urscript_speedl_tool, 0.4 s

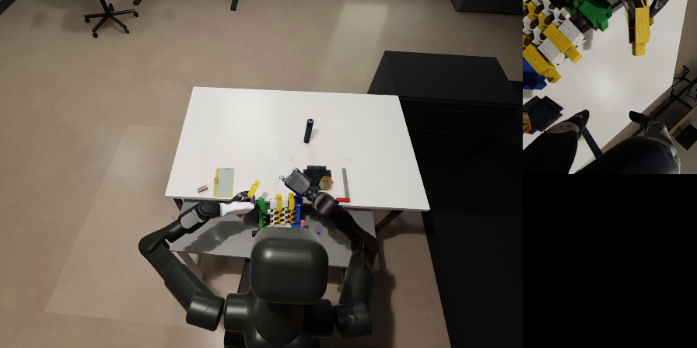R 108 999 589, -32 75 58, -75 -57 33, 45, tips -10 79 175, -10 140 187, -17 88 124, -37 96 123, -56 103 119. L -40 1095 577, 40 13 91, 83 35 -42, 23, tips -10 97 165, -12 148 168, 6 108 114, 22 106 114, 43 109 112. Camera 1281, 1 85 53, 100 -1 0

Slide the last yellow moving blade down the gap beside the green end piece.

speedl(in_tool([-0.005, 0.019, 0.019, 0.03, 0.01, -0.06]), a=5) # right
rq_move(151) # right
set_thumb([0.000, 0.000, 0.000]) # right
set_index([0.000, 0.000, 0.000]) # right
set_middle([0.000, 0.000, 0.000]) # right
set_ring([0.000, 0.000, 0.000]) # right
set_little([0.000, 0.000, 0.000]) # right
speedl(in_tool([0.092, 0.052, 0.035, -0.04, 0.19, 0.26]), a=5) # left
rq_move(255) # left
set_thumb([0.000, 0.000, 0.000]) # left
set_index([0.000, 0.000, 0.000]) # left
set_middle([0.000, 0.000, 0.000]) # left
set_ring([0.000, 0.000, 0.000]) # left
set_little([0.000, 0.000, 0.000]) # left
